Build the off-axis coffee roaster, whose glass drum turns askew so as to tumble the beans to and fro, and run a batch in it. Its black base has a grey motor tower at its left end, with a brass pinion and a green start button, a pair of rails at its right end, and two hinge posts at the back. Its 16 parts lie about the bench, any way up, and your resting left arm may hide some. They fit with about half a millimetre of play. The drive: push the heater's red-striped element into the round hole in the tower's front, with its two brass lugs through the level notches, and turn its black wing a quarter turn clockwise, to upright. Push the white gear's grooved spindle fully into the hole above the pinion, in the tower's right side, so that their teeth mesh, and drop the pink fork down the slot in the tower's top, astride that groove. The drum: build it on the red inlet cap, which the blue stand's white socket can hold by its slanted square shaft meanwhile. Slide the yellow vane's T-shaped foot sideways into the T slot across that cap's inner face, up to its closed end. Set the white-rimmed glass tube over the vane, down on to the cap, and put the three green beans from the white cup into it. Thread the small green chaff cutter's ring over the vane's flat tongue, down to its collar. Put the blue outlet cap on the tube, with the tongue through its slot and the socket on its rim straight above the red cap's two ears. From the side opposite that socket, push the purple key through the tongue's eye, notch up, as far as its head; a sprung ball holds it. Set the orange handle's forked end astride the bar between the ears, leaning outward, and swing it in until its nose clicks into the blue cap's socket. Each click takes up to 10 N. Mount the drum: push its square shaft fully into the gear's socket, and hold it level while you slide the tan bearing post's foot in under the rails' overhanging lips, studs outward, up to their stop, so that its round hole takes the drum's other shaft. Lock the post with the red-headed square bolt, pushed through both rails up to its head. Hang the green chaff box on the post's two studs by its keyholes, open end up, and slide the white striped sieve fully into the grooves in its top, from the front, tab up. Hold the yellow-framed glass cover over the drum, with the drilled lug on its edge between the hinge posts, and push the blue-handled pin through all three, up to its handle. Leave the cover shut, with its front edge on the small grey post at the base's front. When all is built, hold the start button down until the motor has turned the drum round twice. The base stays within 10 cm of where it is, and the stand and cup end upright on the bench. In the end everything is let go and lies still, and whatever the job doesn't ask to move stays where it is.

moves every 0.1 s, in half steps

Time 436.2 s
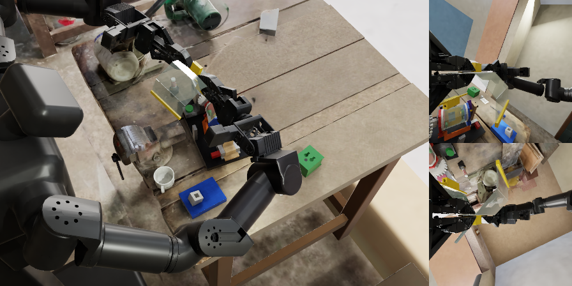C557 R490729452441496581535408521004e491735340 L484728459579518442465591480004e352709498

L498500501501500502513
L501500502502500499511
R500496500
R500496500 L500504500
R500496500 L500504500
R498496501 L500504500
R498496501 L500504500
